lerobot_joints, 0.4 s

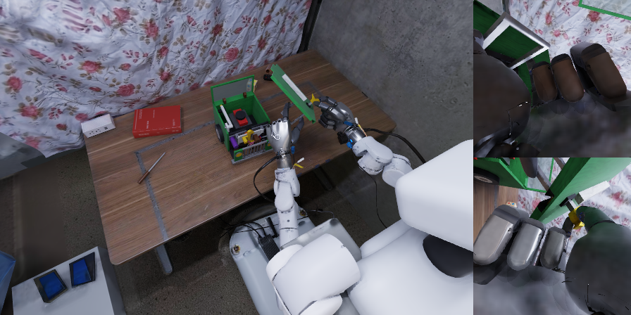R joints -96 -22 -1 -157 31 -21 -37, 446 -192 333, 72 69 6, -61 59 53, 9, tips -57 -152 228, -58 -171 227, -25 -142 141, -5 -144 132, 11 -151 128. L joints 72 -1 31 -105 73 -8 39, 466 -122 281, 63 -74 -24, 71 44 55, 63, tips -78 128 218, -82 207 221, -35 149 126, -22 154 116, -3 163 109. Camera 30 341 963, 46 -23 -86, -45 -89 0
{"right_j1.pos": -96.0, "right_j2.pos": -21.6, "right_j3.pos": -0.7, "right_j4.pos": -156.9, "right_j5.pos": 31.0, "right_j6.pos": -20.6, "right_j7.pos": -37.1, "right_grip.pos": 9, "right_thumb_x.pos": -56.8, "right_thumb_y.pos": -152.4, "right_thumb_z.pos": 227.8, "right_index_x.pos": -58.4, "right_index_y.pos": -171.2, "right_index_z.pos": 226.7, "right_middle_x.pos": -25.0, "right_middle_y.pos": -142.1, "right_middle_z.pos": 141.5, "right_ring_x.pos": -5.2, "right_ring_y.pos": -143.6, "right_ring_z.pos": 131.6, "right_little_x.pos": 11.1, "right_little_y.pos": -150.8, "right_little_z.pos": 128.0, "left_j1.pos": 72.0, "left_j2.pos": -0.5, "left_j3.pos": 30.6, "left_j4.pos": -104.6, "left_j5.pos": 72.5, "left_j6.pos": -7.8, "left_j7.pos": 38.6, "left_grip.pos": 67, "left_thumb_x.pos": -77.9, "left_thumb_y.pos": 128.1, "left_thumb_z.pos": 217.6, "left_index_x.pos": -81.5, "left_index_y.pos": 207.0, "left_index_z.pos": 221.0, "left_middle_x.pos": -34.9, "left_middle_y.pos": 149.4, "left_middle_z.pos": 125.5, "left_ring_x.pos": -21.6, "left_ring_y.pos": 153.7, "left_ring_z.pos": 116.2, "left_little_x.pos": -2.6, "left_little_y.pos": 162.6, "left_little_z.pos": 108.5}

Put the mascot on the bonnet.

{"right_j1.pos": -95.9, "right_j2.pos": -21.7, "right_j3.pos": -1.6, "right_j4.pos": -156.5, "right_j5.pos": 30.1, "right_j6.pos": -20.0, "right_j7.pos": -37.3, "right_grip.pos": 0, "right_thumb_x.pos": -56.8, "right_thumb_y.pos": -152.3, "right_thumb_z.pos": 227.8, "right_index_x.pos": -58.4, "right_index_y.pos": -171.2, "right_index_z.pos": 226.7, "right_middle_x.pos": -25.0, "right_middle_y.pos": -142.1, "right_middle_z.pos": 141.5, "right_ring_x.pos": -5.2, "right_ring_y.pos": -143.6, "right_ring_z.pos": 131.6, "right_little_x.pos": 11.0, "right_little_y.pos": -151.0, "right_little_z.pos": 127.9, "left_j1.pos": 72.0, "left_j2.pos": -0.5, "left_j3.pos": 30.6, "left_j4.pos": -104.6, "left_j5.pos": 72.5, "left_j6.pos": -7.8, "left_j7.pos": 38.6, "left_grip.pos": 22, "left_thumb_x.pos": -78.0, "left_thumb_y.pos": 127.9, "left_thumb_z.pos": 217.6, "left_index_x.pos": -81.4, "left_index_y.pos": 206.8, "left_index_z.pos": 221.0, "left_middle_x.pos": -34.9, "left_middle_y.pos": 149.4, "left_middle_z.pos": 125.5, "left_ring_x.pos": -21.6, "left_ring_y.pos": 153.7, "left_ring_z.pos": 116.2, "left_little_x.pos": -2.6, "left_little_y.pos": 162.6, "left_little_z.pos": 108.5}
